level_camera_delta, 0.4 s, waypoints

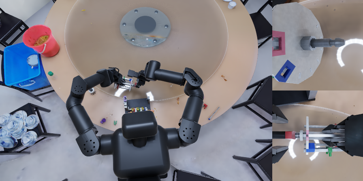R -7 1096 447, -33 94 6, 17 0 98, 49. L -132 1151 471, 42 90 -8, 18 0 98, 20. Camera 1258, -2 94 33, 100 2 0

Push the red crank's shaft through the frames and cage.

R481537504501500499501 L500500500500500500480
